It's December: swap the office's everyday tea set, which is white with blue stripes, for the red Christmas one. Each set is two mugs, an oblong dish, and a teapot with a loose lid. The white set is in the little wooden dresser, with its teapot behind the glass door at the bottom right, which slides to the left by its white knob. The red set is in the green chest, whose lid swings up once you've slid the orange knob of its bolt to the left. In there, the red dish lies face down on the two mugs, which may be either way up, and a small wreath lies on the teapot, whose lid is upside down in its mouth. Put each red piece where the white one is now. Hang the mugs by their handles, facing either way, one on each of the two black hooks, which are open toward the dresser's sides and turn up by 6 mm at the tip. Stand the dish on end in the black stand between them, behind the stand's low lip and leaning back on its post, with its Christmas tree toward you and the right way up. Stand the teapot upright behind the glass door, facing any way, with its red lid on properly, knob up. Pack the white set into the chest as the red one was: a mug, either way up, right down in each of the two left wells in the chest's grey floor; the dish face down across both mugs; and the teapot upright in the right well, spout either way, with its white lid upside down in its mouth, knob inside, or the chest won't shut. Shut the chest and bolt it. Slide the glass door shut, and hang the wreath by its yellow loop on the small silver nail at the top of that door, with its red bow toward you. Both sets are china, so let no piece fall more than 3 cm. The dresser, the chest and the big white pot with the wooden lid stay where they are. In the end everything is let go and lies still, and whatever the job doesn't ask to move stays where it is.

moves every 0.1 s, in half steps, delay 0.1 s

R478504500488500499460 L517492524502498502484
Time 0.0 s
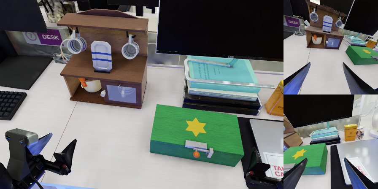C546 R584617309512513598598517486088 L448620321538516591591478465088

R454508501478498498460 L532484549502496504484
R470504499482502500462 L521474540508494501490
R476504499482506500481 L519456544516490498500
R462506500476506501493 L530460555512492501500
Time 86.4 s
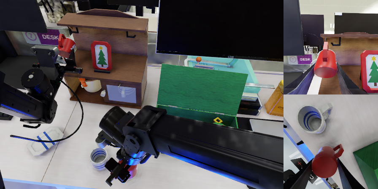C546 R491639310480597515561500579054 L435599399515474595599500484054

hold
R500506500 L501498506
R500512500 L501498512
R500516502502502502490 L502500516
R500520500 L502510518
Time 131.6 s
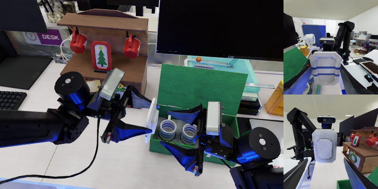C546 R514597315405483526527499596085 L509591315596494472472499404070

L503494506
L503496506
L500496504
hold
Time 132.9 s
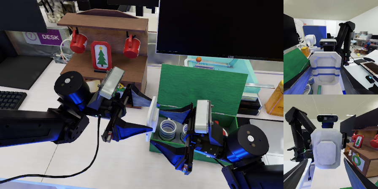C546 R508596316405482525526500597085 L509590315596493473473500404070

R489496507
R487496508
R485494508
R485496510
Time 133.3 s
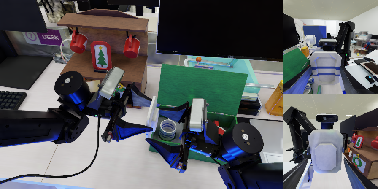C546 R505595317405482526526500597085 L509590315596493473473500404070

R487498508
R492498505
R496498504
R498498504
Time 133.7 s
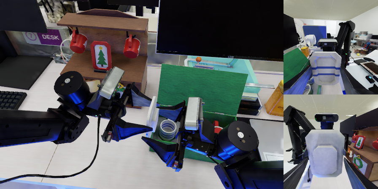C546 R504595317405482526526501596085 L509590315596493473473500404070

R498496504
R498498504
R498498504
hold
R500498500500500500474
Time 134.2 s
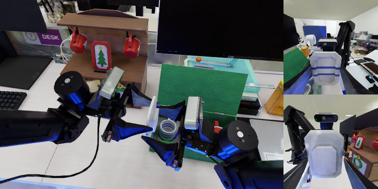C546 R504595318405482526527500596085 L509590315596493473473500404070

R500498500500500500474
R500500500500500500485
R500498500500500500491
R500498500500500500491
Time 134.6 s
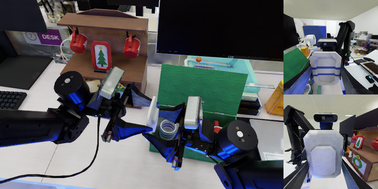C546 R504595318405482527527500596070 L509590315596493473473500404070

R500500500500500500491
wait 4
L500500502500500500517
L502502500500500500517
L500502500500500500512
L500504498
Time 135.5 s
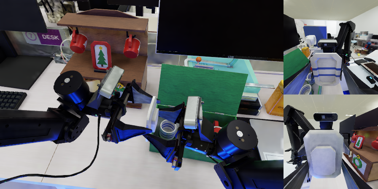C546 R503595318405482527527500596070 L509589316596493473473500404085

L500504498
L500504498
L500504498
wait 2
R521504494 L480504504
R543510487 L463506510
R545514493499498488490 L444508520500494500460
